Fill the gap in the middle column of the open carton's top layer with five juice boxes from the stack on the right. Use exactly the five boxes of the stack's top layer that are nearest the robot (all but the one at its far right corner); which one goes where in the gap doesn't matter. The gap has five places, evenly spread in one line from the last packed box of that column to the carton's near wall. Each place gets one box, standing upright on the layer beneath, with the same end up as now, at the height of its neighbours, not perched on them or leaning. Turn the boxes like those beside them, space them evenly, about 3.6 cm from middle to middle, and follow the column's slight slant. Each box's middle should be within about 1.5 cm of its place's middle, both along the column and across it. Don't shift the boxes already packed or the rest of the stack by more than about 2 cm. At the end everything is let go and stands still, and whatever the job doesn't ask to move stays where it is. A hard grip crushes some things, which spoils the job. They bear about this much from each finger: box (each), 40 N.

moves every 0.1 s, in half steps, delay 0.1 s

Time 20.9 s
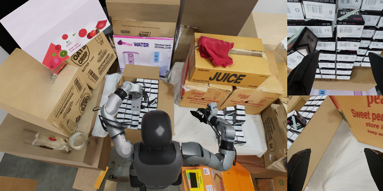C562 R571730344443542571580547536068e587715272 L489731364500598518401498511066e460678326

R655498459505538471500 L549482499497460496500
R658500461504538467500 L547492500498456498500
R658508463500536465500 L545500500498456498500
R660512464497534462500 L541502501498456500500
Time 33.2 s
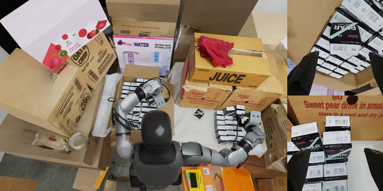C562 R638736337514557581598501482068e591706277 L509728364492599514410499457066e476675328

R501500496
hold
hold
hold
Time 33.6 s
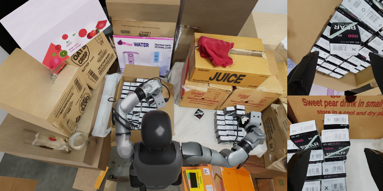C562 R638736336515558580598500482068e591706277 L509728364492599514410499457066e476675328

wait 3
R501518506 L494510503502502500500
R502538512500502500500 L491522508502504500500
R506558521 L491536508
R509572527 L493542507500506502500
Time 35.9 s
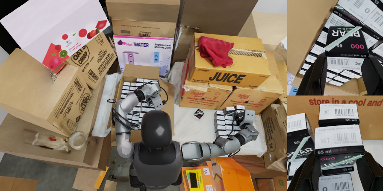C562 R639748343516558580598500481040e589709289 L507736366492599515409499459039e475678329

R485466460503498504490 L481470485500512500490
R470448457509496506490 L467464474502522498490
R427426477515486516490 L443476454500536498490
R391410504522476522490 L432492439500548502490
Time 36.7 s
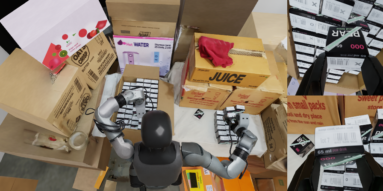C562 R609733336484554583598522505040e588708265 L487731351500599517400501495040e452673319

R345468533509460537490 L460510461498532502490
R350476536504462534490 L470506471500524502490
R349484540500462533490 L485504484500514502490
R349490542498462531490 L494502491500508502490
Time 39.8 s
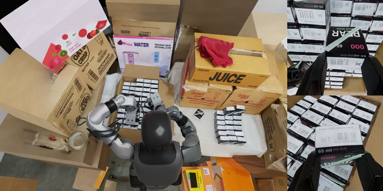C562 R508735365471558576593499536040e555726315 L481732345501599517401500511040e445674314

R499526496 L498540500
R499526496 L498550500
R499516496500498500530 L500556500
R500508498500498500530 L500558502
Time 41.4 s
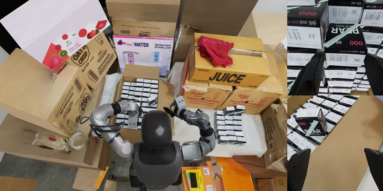C562 R535731354446552566584526548069e578724295 L482747346501598517401499512050e447680319

R647478471495510542507 L507450503
R653482470497516529507 L511440504
R654486465502524510500 L520430509498496498517e508484497
R656492463504530497500 L527424511495494497517e515484503
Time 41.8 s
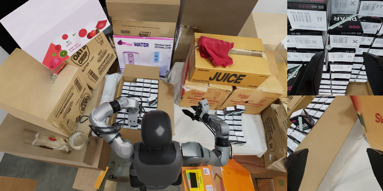C562 R563730347439542567578548540075e586717276 L483737348500598518401498511057e448676318

R656494461507536482500 L541436523497482496509
R658494461505540475500 L552450531499472496500
R655498469504546467500 L556474537499462496500
R651504478502548465500 L554484539499458496500
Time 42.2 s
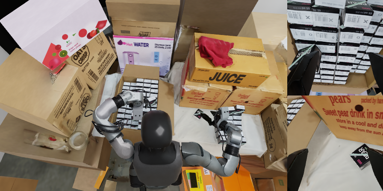C562 R589730340461547580590537522075e586713267 L491729352498599517400498499066e455673321

R633510496497552464500 L552492541499456496500
R623518506492554465500 L552494541499454496500
R605522515488552468500 L546494538501456496500
R597526517484552470500 L543492537501460496500
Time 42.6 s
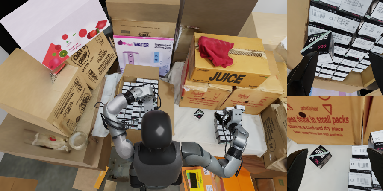C562 R610732342496551586598518493075e587713268 L501729359494599516403498477066e465673326

R582526513483544475500 L534492530501466496500
R570524507483538477500 L529494525499470496500
R555518500485530483500 L520492519499476496500
R542514498487524486500 L517494515500482498500
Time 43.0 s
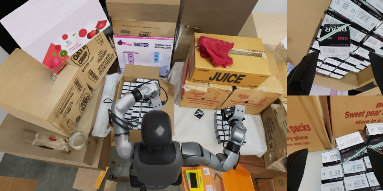C562 R620735345519555581596506473075e587715273 L506728362492598516407498463066e472675328

R527510493490514492500 L508494511500488498500
R517506493493506495500 L503496506500494498500
R510502490495502497500 L498496502e503492495
R509500492 Le503492495
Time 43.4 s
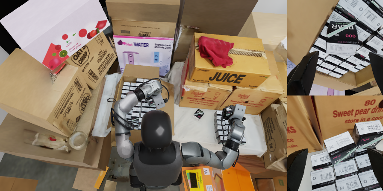C562 R623737346527558577594502466075e587715275 L508728364491598515409498458066e475675328

R509496492
R509498492
R505498495 L500496502
R504496497
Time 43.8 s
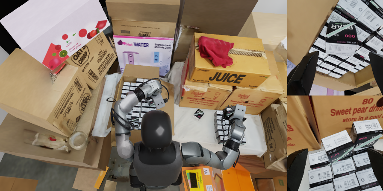C562 R624737345528558577594501466075e587715275 L508728364491599515410498457066e475675328

R504498497
hold
hold
hold
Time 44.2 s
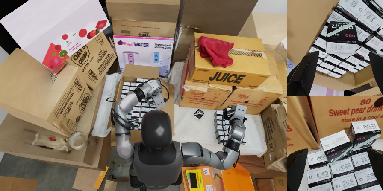C562 R624737345528558576594500465075e587715275 L508728364491599515410499457066e475675328

R501518504 L501510506500504500500
R503538508500502500500 L500522510500510500500
R506558519 L498536511500510500500
R507566527498502500500 L496542509502510502500
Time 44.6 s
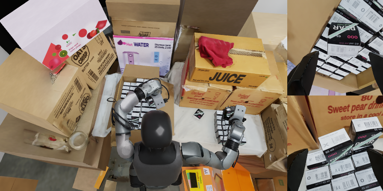C562 R625740346529558576594500465075e587716275 L508730365493599514409499459066e475676328

R509552529 L497536505502506502500
R507538525 L498528500
R503522516498500500491 L498518498500502502487
R499512508500500500491 L498510500500500502487
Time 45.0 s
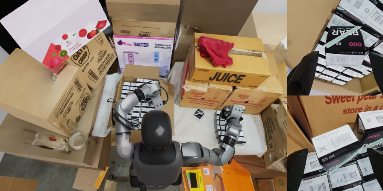C562 R626748350530558575593500463072e586718280 L508735365494599515407500463061e475678329

R497504505500498500494 L498506500500500502493
R497500505 L498506500
R496502503 L498504500
R497500505 L498504500
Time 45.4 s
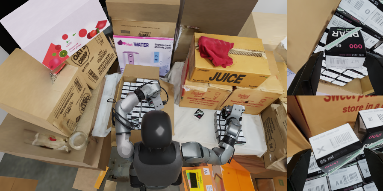C562 R627749350530559575593500463067e586718280 L508735365493599515407500462054e475678329

R496500503500500500463 L498504500500500502476
R496500503500500500463 L498502500500500500476
R498500500500500500476 L500502500500500500486
R498500500500500500483 L498502500500500500491
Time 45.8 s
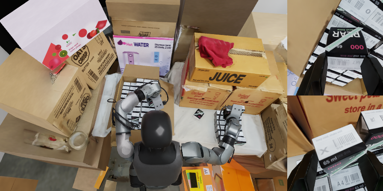C562 R626749350529559575593500464047e586718281 L508736365493599516407500463039e475678330

R498500500500500500483 L498500500500500500491
R498500500500500500483 L498500500500500500491
R498492488 L498488498
R497484474 L495476497500502500490
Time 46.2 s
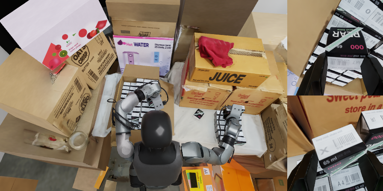C562 R626749350530559575593499464047e586718279 L508736365493599516407500463039e474678329

R485468454505494503490 L477470476500512500490
R472450446510486508490 L466466458500522498490
R443438456515470517490 L445478431500536498490
R422430472519458525490 L433492415498546502490
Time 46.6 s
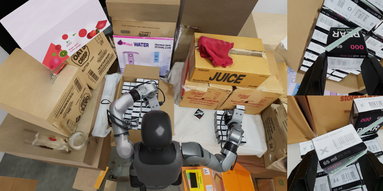C562 R622744340522559577595503470047e586716271 L501730360495599516405501470039e465674325

R408434484520450529490 L423504404498550502490
R404436489518446531490 L425510400498554502490
R394442497514446534490 L433512413498548502490
R385446503513446536490 L445512423499544504490
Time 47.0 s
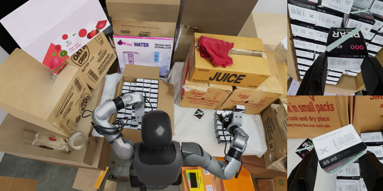C562 R606735338487553584597522502047e586712265 L486730345501599517400501495039e449671316

R365462517507450537490 L463510444499532504490
R352474527503452536490 L472508458498524502490
R342486535498456533490 L487506476498514502490
R344494539495460529490 L496504489498508502490
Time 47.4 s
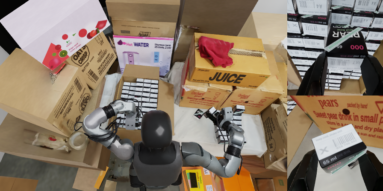C562 R581729343453544577587540530047e587713269 L480731338502599517400500509039e441673309

R344500539495466517490 L503502493
R344504539495472507490 Le498508502
R344508537500480488490
R344510537502486475490 L504498499
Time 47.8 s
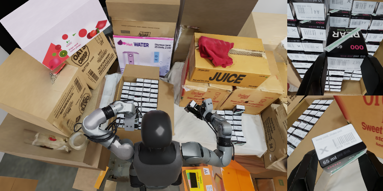C562 R558727351440541569579543543047e586717280 L480732337501599516400500510039e441674308

R346514535506492464490 L504496499
R345518533505498460490
R351532529503510459490
R355542529500518457490
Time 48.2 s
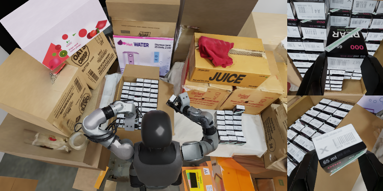C562 R529727361450549572586519546047e575723301 L480731337501598517401500511039e441674309

R382546522495526464490
R408546517494528469490
R441538513496526476490
R458526514498520480490
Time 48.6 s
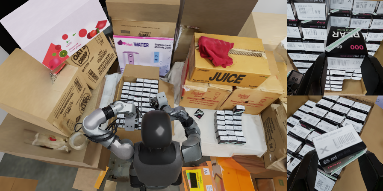C562 R510734364470557577594505534047e559726314 L480731337501599517401500511039e441674309

R479512510500512488490
R487504505501504494490
R494498501
R492496501
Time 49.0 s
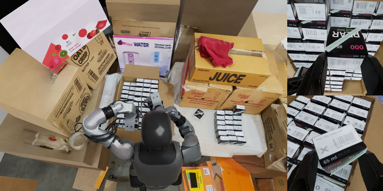C562 R509736366478559578596499528047e553726315 L480731337502599516401500511039e441674309

R490494500
R490494500
R494496501
R496498501
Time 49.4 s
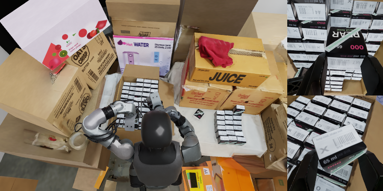C562 R508735366478558578596499528046e553726315 L480731337502599516401500511039e441674309

hold
hold
hold
R500508500 L498512500
R498518498 L496522501
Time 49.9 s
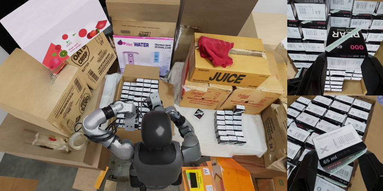C562 R508735366478558578596499528046e553726315 L480732337501599516401500511040e441675309

R500524498 L494538503
R500522498 L495548505
R500514498500500500530 L497556505
R502508500500502500530 L499558504
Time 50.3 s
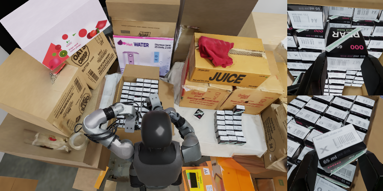C562 R507738366477558578596499529050e553727314 L480738336502599514401500511040e441677310

R502504498498502500522 L501552508
R502504498498500500505 L506542509
R505498485 L508528511
R509490472 L506518509
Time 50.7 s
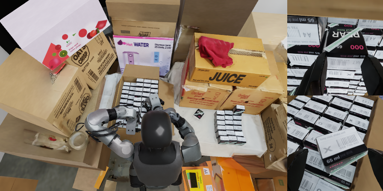C562 R508738366478557579596499528075e553728314 L481747336501599515401500511040e442680314

R519474450 L503508508504500499514
R527462436499494504500 L499504504502500500511
R558460453499478514500 L496502503502500500506
R589464475498464525500 L496502503
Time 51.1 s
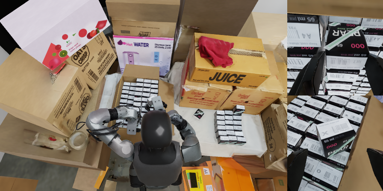C562 R512734359476557578596500529075e557728310 L481749337502599516401500511050e443680315

R619470486499462537500e641470417 L498490502
R625468481496464545500e615472397 L498480502
R636470479497480547500 L503456506
R640472478493492550500 L507438507
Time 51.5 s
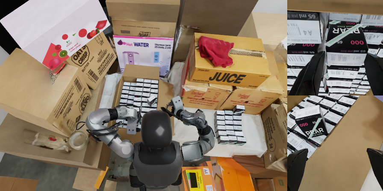C562 R532731354449553568585522548075e577724297 L481746337501599516401500511050e443679314

R636482477490502543500e546466406 L517418517500496498500e505478495
R624484479490506536500e539458426 L527406524498494498500e515476503
R595484485495506529500 L542424539500478498517
R577488490496506525500 L554444551500464498517
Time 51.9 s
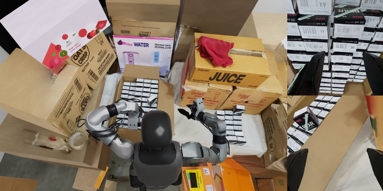C562 R555729349435542563575548545075e585719282 L486731342500599516400499508056e446675315

R548492493499504514500 L553474555502448498510
R528496497499504506500 L552484560502442498500
R512498498 L549488558504440497500
R510500498 L550490560504440497500
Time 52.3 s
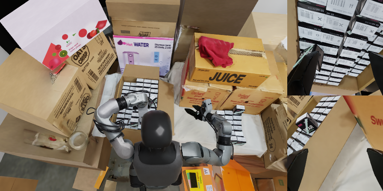C562 R559728349433537564572553544075e586717279 L496729350495599515402498480066e457673322

R508500499 L545490559504440497500
R508500499 L546490561504442497500
R506500499 L538488554504448497500
R504500497 L533488549504454497500
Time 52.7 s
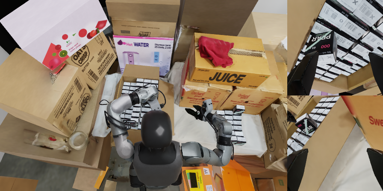C562 R560728349433538564572553544075e586717279 L503729358490599513411497454066e468674327

L521488539506464497500
L516490532506472497500
L506490521504482497500
L503490514504490497500e511490496
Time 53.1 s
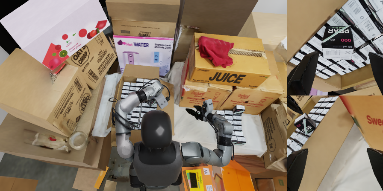C562 R561728348434538565573553543075e586717279 L508729363488599512422498437066e476676328

L498490509e505488495
L495492507
L495494507
L495492507
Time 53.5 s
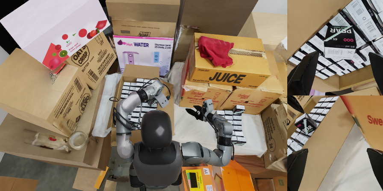C562 R561728348434538565573553543075e586717279 L508729363489599511423498436066e477675328

L495492507
L497494507
L499498504
hold
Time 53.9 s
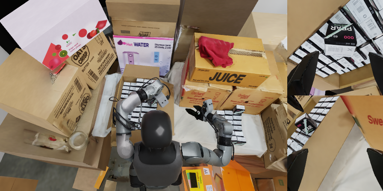C562 R561728348434538565573553543075e586717279 L508728364489599512424499435066e477675328

hold
hold
L499508506500508502500
L498518513500514502500
L496534513500514502500
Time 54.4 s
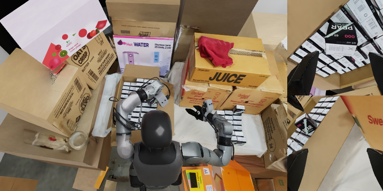C562 R561728348434538565573553543075e587717279 L508729365489599513422499438066e477676328

L496544511500510502500
L497538507500506500500
L498528502
L500514500500502500488
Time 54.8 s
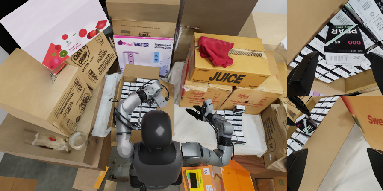C562 R561728348434538565573553543075e587717279 L508735366490599513419499441066e477678330

L498508498500500502488
L498506500498500502492
L498506498
L498504500
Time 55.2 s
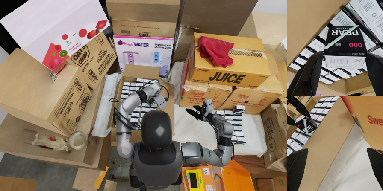C562 R561728348434538565573553543075e587717279 L508736366490599514419500442054e477679330

L498504498
hold
L500502500500500500476
L500500500500500500476
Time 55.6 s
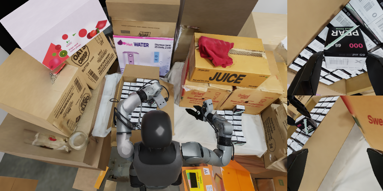C562 R561728348434538565573553543075e587717279 L508736366489599513419499442049e477679330

L500500498500500500486
L500500500500500500491
L500500500500500500491
L502500500500500500491
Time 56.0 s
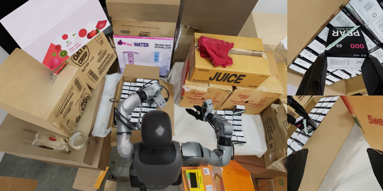C562 R561728348434538565573553543075e587717279 L507736366489599513419499442040e477679330

L500488498
L497476496
L483470477500514498490
L472468458500526498490
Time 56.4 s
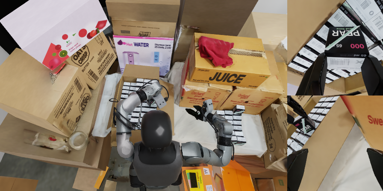C562 R561728348434538565573553543075e587717279 L506733365489598514418499443040e474677328

L455480431500540498490e422450465
L450492414500552500490e415458457
L437504400498556502490
L436510396496560503490
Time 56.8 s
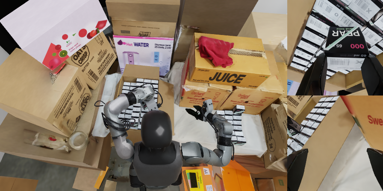C562 R561728348434538565573553543075e587717279 L497729355494598516408501460040e462671323

L438512397499560504490
L438514397499560504490
L447516410499554504490
L453516421496546503490
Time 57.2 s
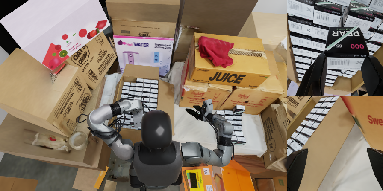C562 R561728348434538565573553543075e587717279 L486729339499598518400501490040e446670312

L467514443497536505490e458532461
L476510456497526505490
L489506476498516502490
L498502488500508500490
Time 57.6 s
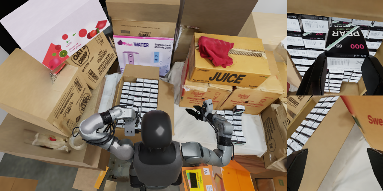C562 R561728348434538565573553543075e587717279 L480731330502598517400501509040e438675304

L501502494
L501502496
L501502496
L501502496
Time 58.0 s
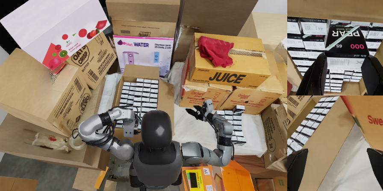C562 R561728348434538565573553543075e587717279 L479731329502598517401501510040e437676303

hold
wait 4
L500512500498502502490
L498522498
L498540500
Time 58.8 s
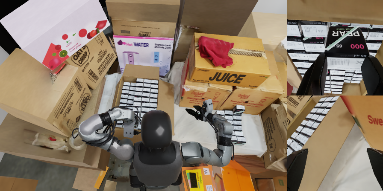C562 R561728348434538565573553543075e587717279 L479733329502599516401500512039e437676304

L498548500
L498556502
L500560500
L502552502
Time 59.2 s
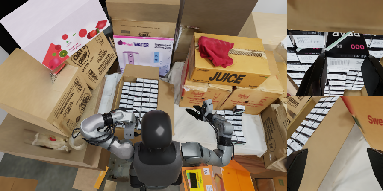C562 R561728348434538565573553543075e587717279 L479741329501599516401500511039e438678307

L507544503
L509528502
L509520502
L504508501502500498514
